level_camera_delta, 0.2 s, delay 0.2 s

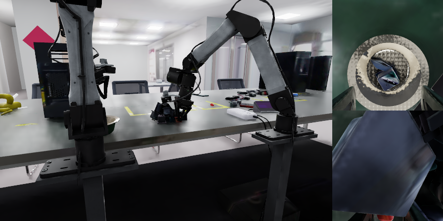R 59 213 821, -24 97 -3, -15 -1 99, 32. L -252 91 687, 19 94 27, 84 -1 -54, 68. Camera 237, 0 22 98, 100 0 0

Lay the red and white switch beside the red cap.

R495499497498499502499 L499500500500501501500
